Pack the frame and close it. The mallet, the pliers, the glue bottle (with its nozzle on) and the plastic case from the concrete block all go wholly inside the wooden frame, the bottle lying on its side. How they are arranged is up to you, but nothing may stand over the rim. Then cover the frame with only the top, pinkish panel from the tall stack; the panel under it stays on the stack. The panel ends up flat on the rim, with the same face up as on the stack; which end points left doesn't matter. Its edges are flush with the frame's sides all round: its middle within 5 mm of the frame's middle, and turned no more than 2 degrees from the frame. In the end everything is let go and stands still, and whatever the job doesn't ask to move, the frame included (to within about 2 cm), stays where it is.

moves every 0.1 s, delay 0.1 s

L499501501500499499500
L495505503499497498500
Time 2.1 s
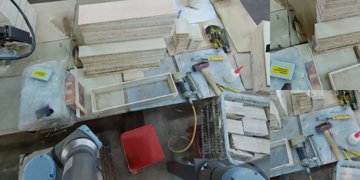C565 R607586317503586551600501494088 L410586332503586551600501492088

L490511507497493496500
L485518510495489494500
L481523514493485492500
L478529516492482491500
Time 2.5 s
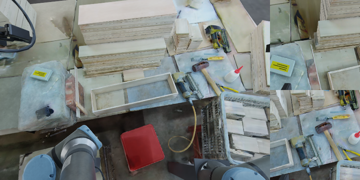C565 R607586317503586551600501494088 L406591335503589546600494505088

L475534518491479490500
L474538518491477490500
L473544518490475490500
L473547518489473490500
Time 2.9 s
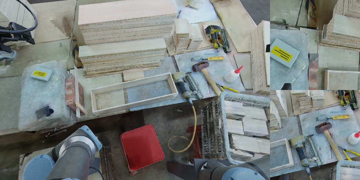C565 R607586317503586551600501494088 L398602341502593538594485530088

L474551517488472491500
L475553516488472492500
L477554514488472494500
L479554512489472494500
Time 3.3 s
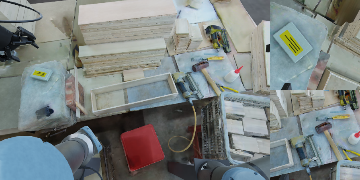C565 R607586317503586551600501494088 L387623348502597522573483566088

L482553510489473496500
L484552508489475497500
L486549506490477498500
L489544504491479498500
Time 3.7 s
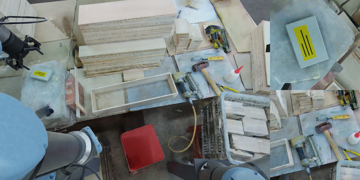C565 R607586317503586551600501494088 L382640351501599511550490586088

L491538502493482499500
L494531502493486500500
L495523501495490500500
L498514501497494500500
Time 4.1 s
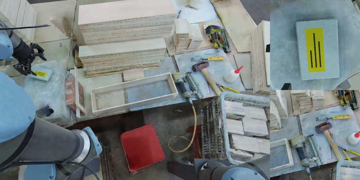C565 R607586317503586551600501494088 L379653351500600501530498595088

L498506501499497500500
L499502500
hold
hold
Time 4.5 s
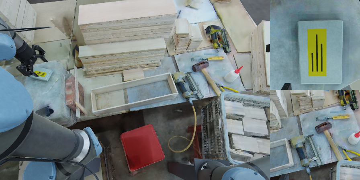C565 R607586317503586551600501494088 L378656351500600500526500597088

hold
R499501503
R498504510499498500500
R497509521498496501500
R496515533497493502500
R497521544497491503500
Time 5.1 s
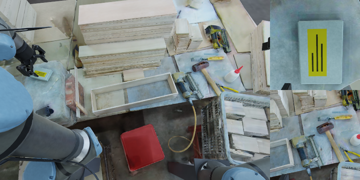C565 R606588321500587549600501497088 L378656351500600500526500597088

R500529554497489503500
R507537562498488504500
R514546567499487505500
R523555569500486507500
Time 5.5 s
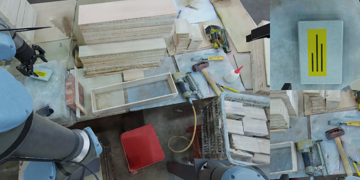C565 R608601344488588546599507513088 L378655351500600500526500597088

R532564568502485507500
R543572564504485508500
R553580558507486508500
R561586548509486508500
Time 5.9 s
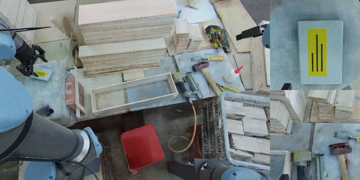C565 R620623365473585545595514529088 L378655351500600500526500597088

R566590536512487507500
R568593523514488507500
R568593510516490506500
R565590498516491505500
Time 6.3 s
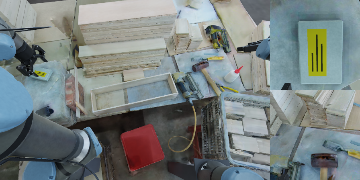C565 R647660377457573553586516548088 L378655351500600500526500597088

R560585487517493504500
R553578479517494503500
R545570474516495502500
R536559473514497501500
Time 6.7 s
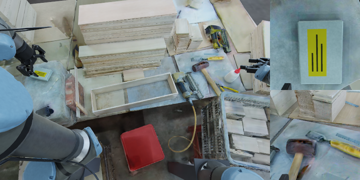C565 R667689371449558563581508558088 L378656351500600500526500597088

R527547475512498500500
R518535480509499500500
R511521487505499500500
R505509495
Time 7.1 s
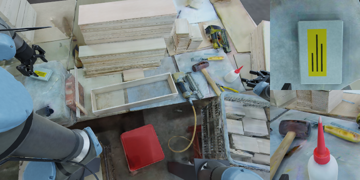C565 R674704363448550569580501560088 L378656351500600500526500597088

R502502499
hold
hold
hold
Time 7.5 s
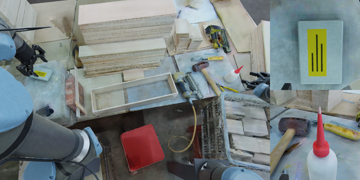C565 R675704363448550569580501560088 L378656351500600500526500597088

hold
R498505503 L495502501
R495509506 L490505501
R493513508 L486507501
R494512508 L487506501
R494511508 L488507501
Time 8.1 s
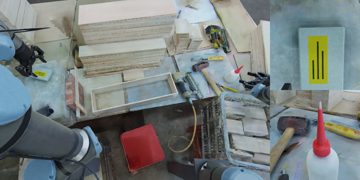C565 R673707364448550569580501560088 L375657352500600499526500596088

R493510510 L489509501
R492510511 L489511500
R493509510 L491511500
R493509509 L493512500
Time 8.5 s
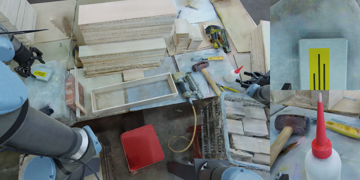C565 R671711368448550569580501560088 L371660352500600500526500596088

R492509510 L495513500
R491509512 L496515499
R492508511 L497513499
R493507508 L498512499
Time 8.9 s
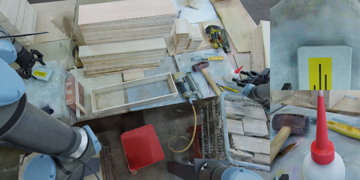C565 R668714372448550569580501560088 L370665353500600500526500596088

R494506507 L499510499
R496503504500500500460 L499507499500500500460
R498501503500500500460 L499504499500500500460
R500500500500500500460 L499501499500500500460
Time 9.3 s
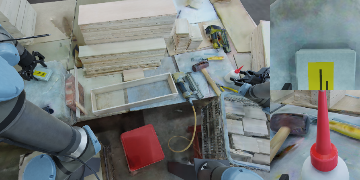C565 R667715374448550569580501560080 L369668353500600500526500596078

R500500500500500500460 L500501499500500500460
R500500500500500499460 L500501499500500500460
R500500500500500499460 L500501499500500500460
R500500500500500500460 L500501499500500500460
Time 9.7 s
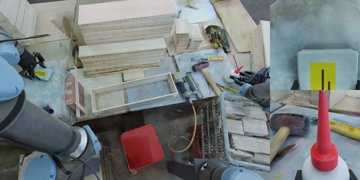C565 R667715374448550569580500560054 L369668353500600500526500596067

R500500500500500500460
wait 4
R500495500 L500499499
R500489500 L500498499
R500484501 L500497499
R500482501 L499496499
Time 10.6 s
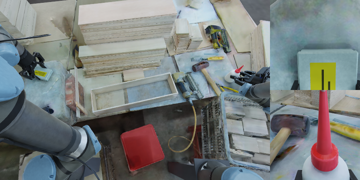C565 R667714374448550569580500560054 L369668352500600500526500596067

R500483501498497495490 L499495500
R500483500497494490490 L499494500
R499483500495491484490 L499494500
R498484500494490483490 L499495500
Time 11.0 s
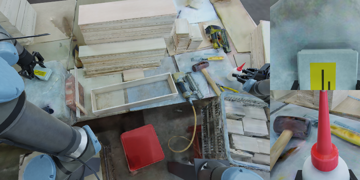C565 R667708373449556565577496563054 L369666352500600499527500596067

R497484500493489481490 L499495500
R498484500494489482490 L499495500
R497484499494489482490 L500494500
R497484499494490482490 L500495500
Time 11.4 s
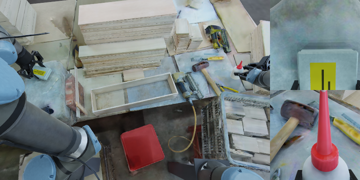C565 R666702373457574552564485575054 L369665352500600499527500596067

R495484499494490481490 L499495500
R495484499494490481490 L499495500
R494484499494489482490 L499495500
R495485499494490483490 L500495500
